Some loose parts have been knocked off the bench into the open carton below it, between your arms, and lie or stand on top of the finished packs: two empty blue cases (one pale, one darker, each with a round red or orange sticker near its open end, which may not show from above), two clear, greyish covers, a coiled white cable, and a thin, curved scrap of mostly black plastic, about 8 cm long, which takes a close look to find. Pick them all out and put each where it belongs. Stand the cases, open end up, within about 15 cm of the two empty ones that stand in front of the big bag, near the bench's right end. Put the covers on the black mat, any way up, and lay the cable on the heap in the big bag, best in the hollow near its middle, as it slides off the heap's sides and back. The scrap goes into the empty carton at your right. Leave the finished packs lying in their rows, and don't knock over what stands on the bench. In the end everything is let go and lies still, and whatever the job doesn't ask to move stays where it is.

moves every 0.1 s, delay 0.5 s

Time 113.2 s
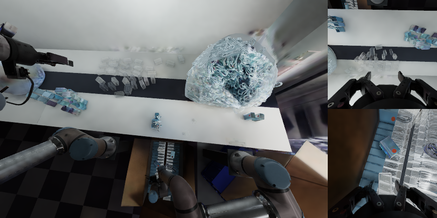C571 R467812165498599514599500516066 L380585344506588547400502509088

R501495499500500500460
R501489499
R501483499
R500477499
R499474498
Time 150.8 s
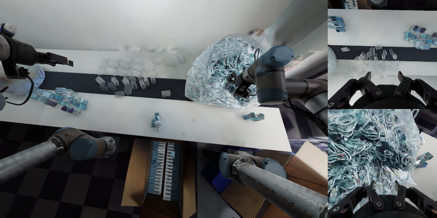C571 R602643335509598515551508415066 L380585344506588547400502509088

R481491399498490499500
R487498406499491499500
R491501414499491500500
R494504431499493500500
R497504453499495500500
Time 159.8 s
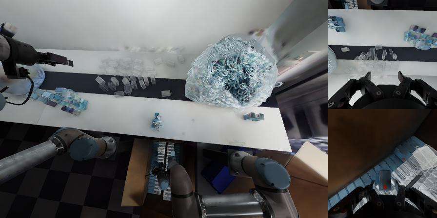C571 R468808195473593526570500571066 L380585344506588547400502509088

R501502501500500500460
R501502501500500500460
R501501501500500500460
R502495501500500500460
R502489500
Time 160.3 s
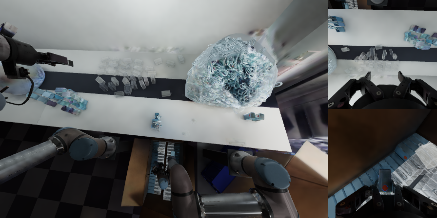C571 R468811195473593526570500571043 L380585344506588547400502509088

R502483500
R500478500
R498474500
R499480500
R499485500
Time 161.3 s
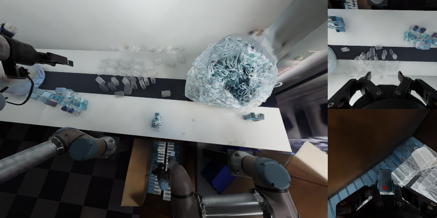C571 R468806196473593527570500571042 L380585344506588547400502509088

hold
hold
hold
hold
R500497499
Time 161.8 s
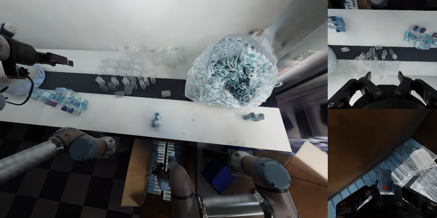C571 R468804196473593527570500571042 L380585344506588547400502509088

R499485497499502499490
R498467495498503498490
R499445491497506497490
R502423488496508496490
R509402485496510495490
R519384484495512495490
R533371484495513494490
R530398487496510495490
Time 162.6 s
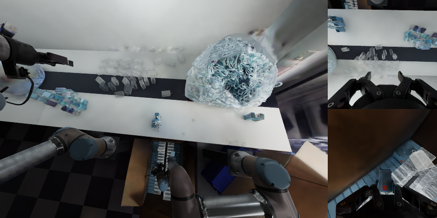C571 R467801195474593526571500570042 L380585344506588547400502509088

R543395488496511495490
R556393489497512494490
R572386490497514494490
R562409492497511495490
R572411494497512495490
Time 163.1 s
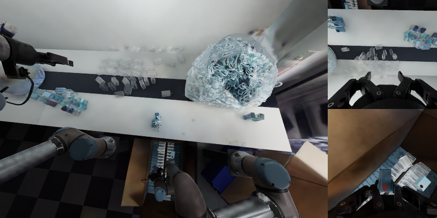C571 R470771191481595524578500562042 L380585344506588547400502509088

R580416496497512495490
R590418497498512494490
R594424498498512494490
R591436500499511494490
R579450501499509495490
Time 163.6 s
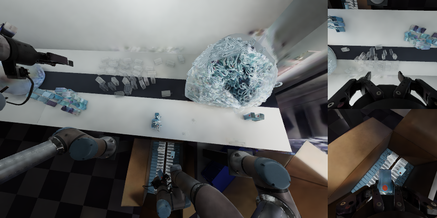C571 R486739188489597523585497552042 L380585344506588547400502509088

R561465501499507497490
R540478501500505498490
R524488500500503499490
R513494500
R507498500
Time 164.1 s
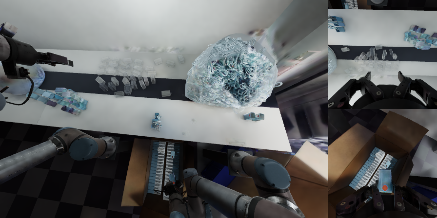C571 R511716188497598521591494542042 L380585344506588547400502509088

R504499500
R503500500
hold
hold
hold
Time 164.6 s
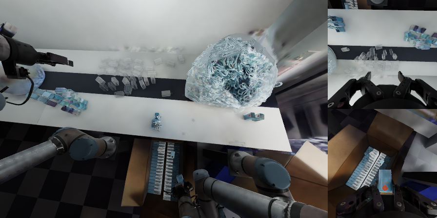C571 R522709188500598521592492537042 L380585344506588547400502509088

hold
hold
hold
R498499502
R497496507499502499490
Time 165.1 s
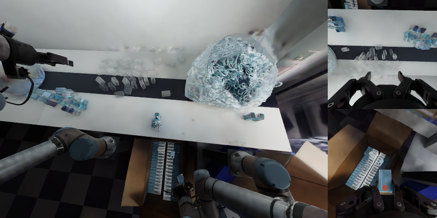C571 R523709188500598521593492537042 L380585344506588547400502509088

R494492516499504499490
R491486527498507499490
R488479539497510499490
R487473552497513498490
R488466565496516498490
R490460576495519498490
R495455587494522498490
R502450595493525499490
R510445602492527499490
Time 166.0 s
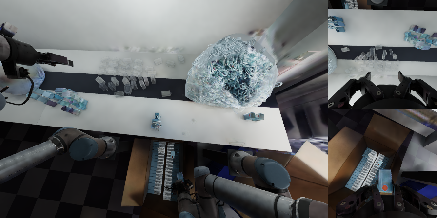C571 R522706194503598520594491532042 L380585344506588547400502509088

R520441606492529500490
R532438608491530500490
R528452583493523501490
R537450581493525501490
R546448579493526502490
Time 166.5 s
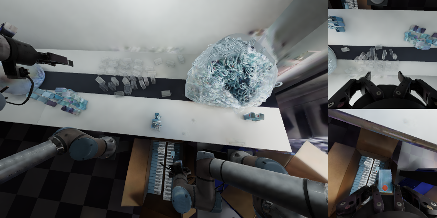C571 R519694217508599513599490513042 L380585344506588547400502509088

R559442582492530503490
R571437581492533504490
R580435574492535506490
R587435564492536507490
R590437552493536508490
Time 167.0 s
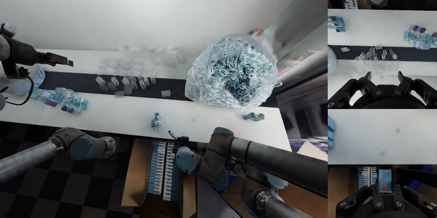C571 R527678245511599502598490486042 L380585344506588547400502509088

R590439539494536508490
R587442526495536509490
R582446514496536509490
R576450504497535510490
R567455496498535510490
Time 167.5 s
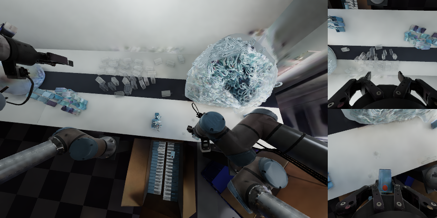C571 R548660269506599491589491455042 L380585344506588547400502509088

R558459490499533509490
R549464486500532509490
R540468483501530508490
R531472482502529508490
R524476483503527507490
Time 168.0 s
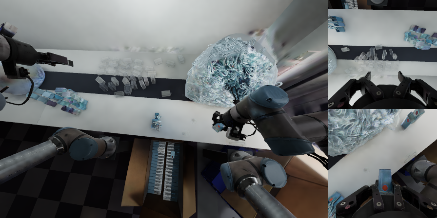C571 R573643277492599486567495426042 L380585344506588547400502509088

R517480485503524507490
R512484487503522506490
R508487489503519505490
R505490492502516504490
R502492494502512503490
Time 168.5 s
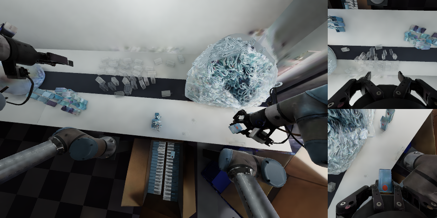C571 R588632273479597490539499408042 L380585344506588547400502509088

R501494496502509502490
R500496498501505501490
R500497499501503500490
hold
hold
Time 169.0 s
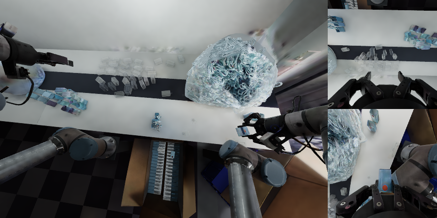C571 R592627269472596498518503402042 L380585344506588547400502509088

hold
hold
hold
hold
hold
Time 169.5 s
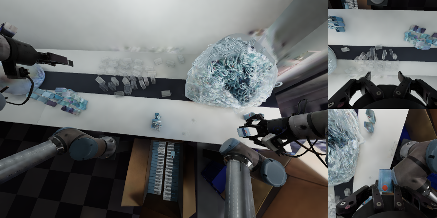C571 R592626268471596501513504401042 L380585344506588547400502509088

R503502502499501501490
R509505509498503503490
R520511518496505506490
R533518528495509510490
R548526536493512515490
R563534540493516519490
R577542540494520524490
R588550535496524527490
R595557526499527530490
R599562515502529532490
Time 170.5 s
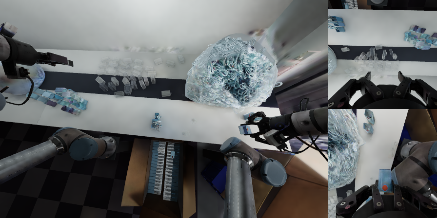C571 R596628272467594500508503400042 L380585344506588547400502509088

R598564503506531533490
R593565493510533533490
R584564484514534531490
R574560478517534528490
R562555474518533525490
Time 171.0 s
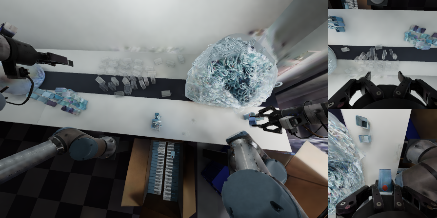C571 R619640284446584504487496401042 L380585344506588547400502509088

R551548474518531521490
R540540476517527517490
R530532480515523513490
R520523485511517509490
R512515490508511505490
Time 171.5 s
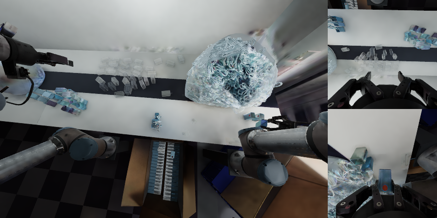C571 R647659283427561533456495410042 L380585344506588547400502509088

R506509495505506503490
R502505497503503502490
R500502499
hold
hold
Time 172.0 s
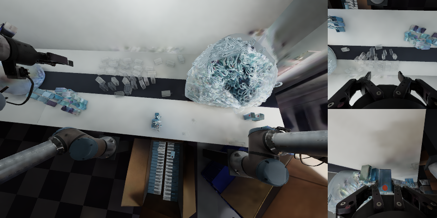C571 R659670276431541560434499425042 L380585344506588547400502509088

hold
hold
hold
hold
hold
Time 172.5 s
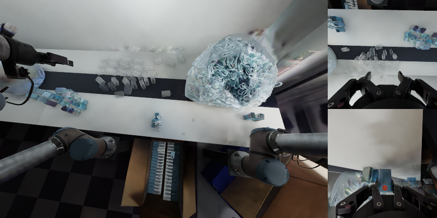C571 R660672275433537564431500428042 L380585344506588547400502509088

hold
R500506500
R499512500
R499517501
R499516501
R500514500
R500510500499500499525
R500507500499500499525
R500504500499500499525
R500502500499500500525
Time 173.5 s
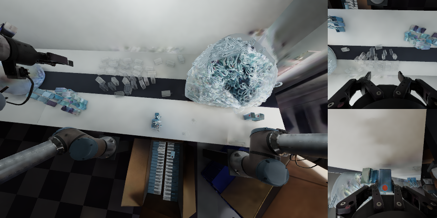C571 R660674276433537564431500428042 L380585344506588547400502509088

R500501500500500500524
R501501500500500500510
R503496497
R505491495
R508486493
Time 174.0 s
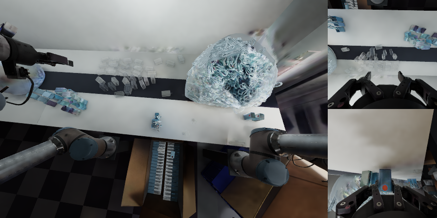C571 R660677276433537564431500428049 L380585344506588547400502509088

R509483492
R510482491
R510481490
R511480490
R510481491
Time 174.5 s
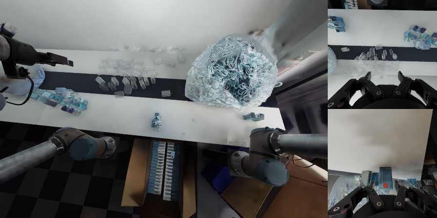C571 R660676275433537564431500428067 L380585344506588547400502509088

R508485493
R505490495
R503494497
R502497498
R501498499
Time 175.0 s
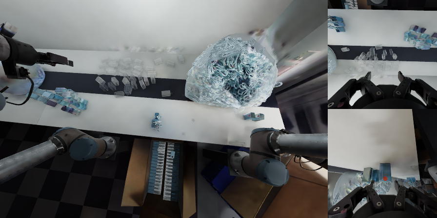C571 R663671273433537564431500428067 L380585344506588547400502509088

R501499499
hold
hold
hold
hold
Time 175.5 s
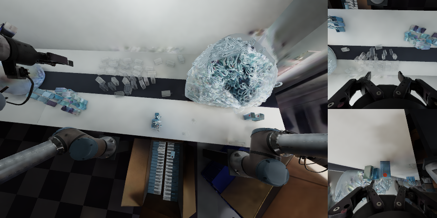C571 R664668272433537564431500428067 L380585344506588547400502509088

R499499501499499500500
R495497505497495499500
R489495509495490498500
R481491515492484496500
R472487521489478494500
R464483525486472491500
R455478529484468489500
R448474530482464486500
R440470530482462482500
R434466528483460479500
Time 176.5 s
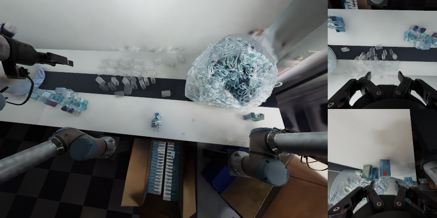C571 R662667273429541558436499423067 L380585344506588547400502509088

R428463524486460477500
R425460519488461476500
R423459513491463475500
R424459506494465475500
R428460500497468476500
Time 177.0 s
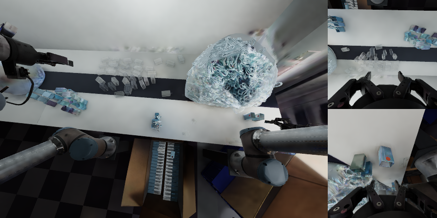C571 R649660281422557524464490407067 L380585344506588547400502509088

R434463496500471478500
R442468492501475482500
R452473491502480485500
R465480492502486489500
R477487494502491493500
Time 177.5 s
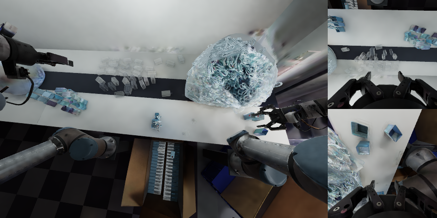C571 R627649287437576487500483401067 L380585344506588547400502509088

R487493497501495496500
R493497498501498498500
R497499499
hold
hold
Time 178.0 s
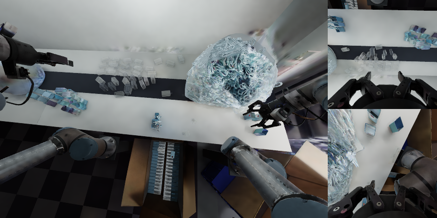C571 R610640285456586474521482404067 L380585344506588547400502509088

hold
hold
hold
hold
R499500501499499500500
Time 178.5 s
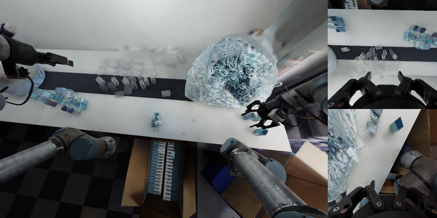C571 R608638284460588474523482404067 L380585344506588547400502509088

R497501502499498500500
R494502503498496499500
R491504505497494497500
R486506507497491496500
R480508508496488494500
R474510510496486493500
R467513511495484491500
R460516512495481490500
R453519512495479489500
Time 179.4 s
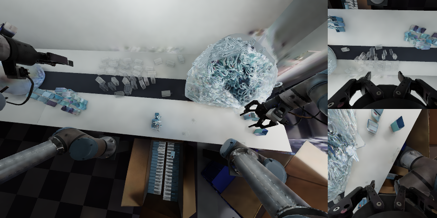C571 R607639284461588471526480405067 L380585344506588547400502509088

R445522510496478487500
R436525508497476486500
R428529503499475485500
R420532498501474484500
R413536491502473484500
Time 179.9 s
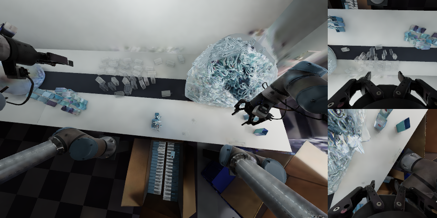C571 R598643287473588462538474411067 L380585344506588547400502509088

R406539482504472484500
R401542472506472484500
R398544461508471485500
R398547449510471486500
R399549437511472487500
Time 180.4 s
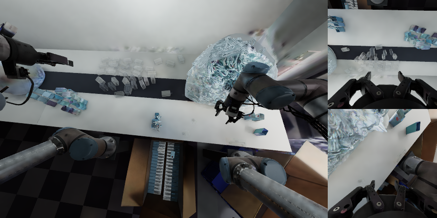C571 R579651289496589455554464424067 L380585344506588547400502509088

R424538448509479491500
R427539440510479492500
R431540432510479493500
R430544420512477493500
R432547409513477494500
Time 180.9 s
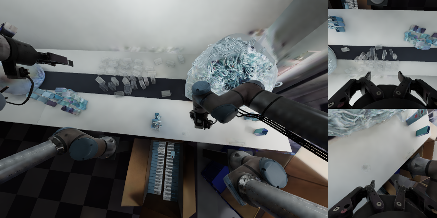C571 R550663280523590464568458440067 L380585344506588547400502509088

R438548401514477496500
R446548398513478497500
R455546399513479498500
R465543403512480499500
R473539409511482500500
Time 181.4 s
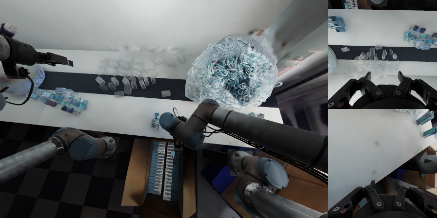C571 R527676260538590481577457452067 L380585344506588547400502509088

R481534419509484501500
R486529430508487501500
R491523444506490502500
R494517460504493501500
R496511475503496501500
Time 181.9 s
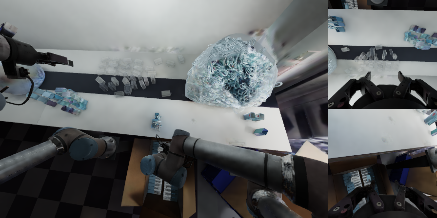C571 R512690230543590503585460465067 L380585344506588547400502509088

R498506486
R498503493
R499501497
hold
hold
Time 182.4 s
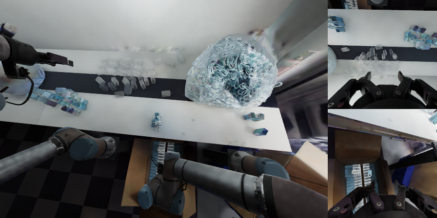C571 R508698210541590515589463474067 L380585344506588547400502509088

hold
hold
hold
hold
hold
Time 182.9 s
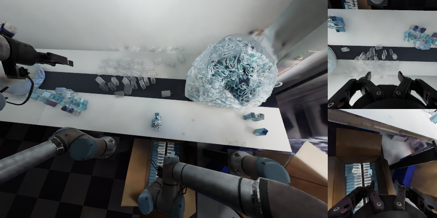C571 R508699208541590517590464474067 L380585344506588547400502509088

R498504501
R494514503501499501500
R488530505502498502500
R482549508504498504500
R477569510506497505500
R475588512508497507500
R475604514510496508500
R479616515511496509500
R485625515512496510500
R494629515513496511500
R499600512510497509500
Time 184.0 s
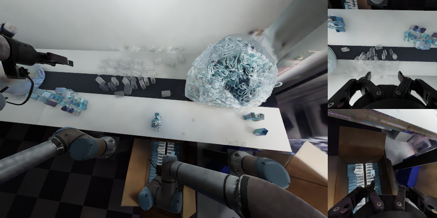C571 R504710209538590520591467475067 L380585344506588547400502509088

R507598512510497509500
R514596512510497509500
R522599512510497509500
R528598512510498510500
R533590512510498509500
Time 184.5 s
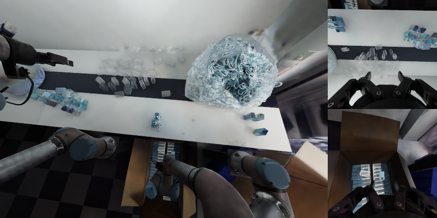C571 R497744214528591532595479476067 L380585344506588547400502509088

R534578511509498508500
R531562509507499507500
R525545507505499505500
R517528504503499504500
R510516502
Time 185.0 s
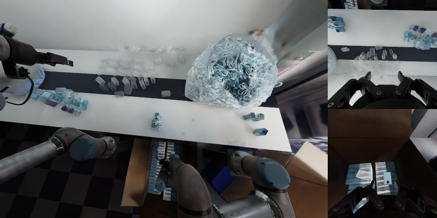C571 R501774218518589542597491477067 L380585344506588547400502509088

R506508501
R503504500
R502502500
hold
hold
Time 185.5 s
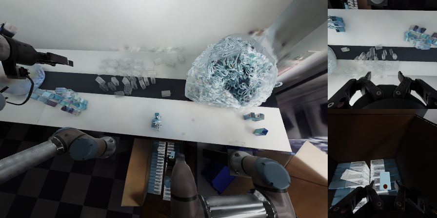C571 R509791220512587548598499478067 L380585344506588547400502509088

hold
hold
hold
hold
hold
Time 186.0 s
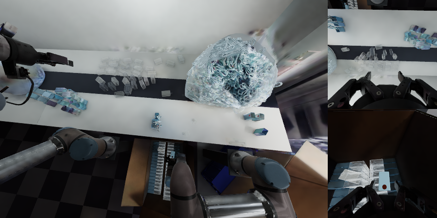C571 R510793221510587549598501478067 L380585344506588547400502509088

R500506500
R500511500
R500516500501499499500
R499519500
R499519500
R499518500
R499514500
R499511500500499500460
R499508500500499500460
R499506500500500500460
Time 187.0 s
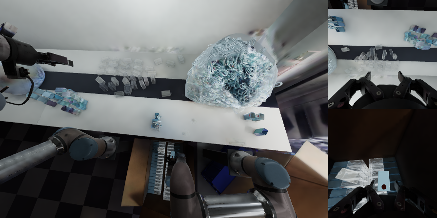C571 R511796221511587549598500479067 L380585344506588547400502509088

R499504500
R499502500500500500460
R499501500500500500460
R500501500500500500460
R500501500500500500460
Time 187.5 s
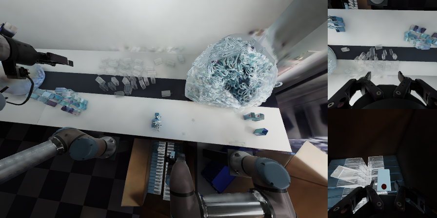C571 R511800221511586549598499480062 L380585344506588547400502509088

R500495500500500500460
R500489500
R499483500
R498478500
R498475500
